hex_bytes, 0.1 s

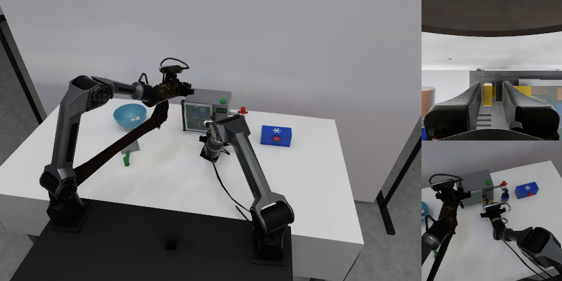R 34 857 1036, 17 37 91, -98 0 18, 24. L -107 644 1095, 39 34 86, -92 4 40, 33. Camera 888, 0 65 76, 100 0 0

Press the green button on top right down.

7F98087E37FE7F580BC137FF8257FF7F37FF7F5A8A
